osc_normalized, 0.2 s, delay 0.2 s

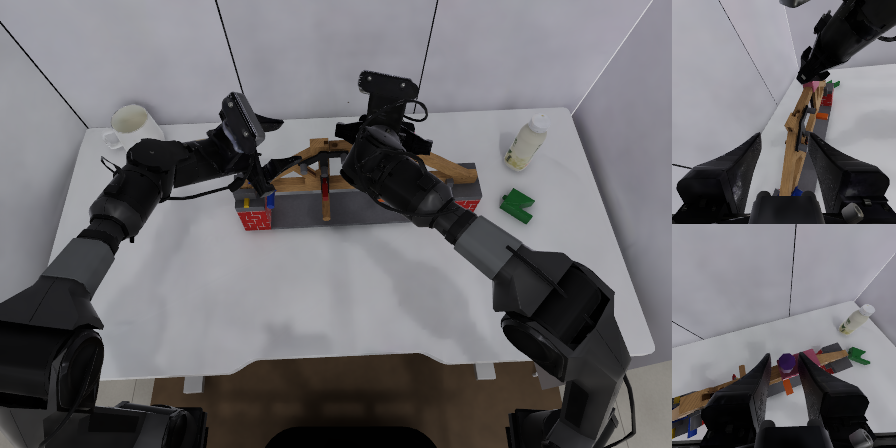R 445 -46 271, 73 -18 -66, -24 -97 0, 33. L 413 121 279, 55 -70 -46, -83 -45 -31, 59. Camera -5 23 834, 44 2 -90, 1 -100 -2

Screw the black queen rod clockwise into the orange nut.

[0.005, -0.002, -0.012, -0.003, -0.002, 0.189, 0.32, 0.000, 0.000, 0.000, 0.000, 0.000, 0.000, -0.19]
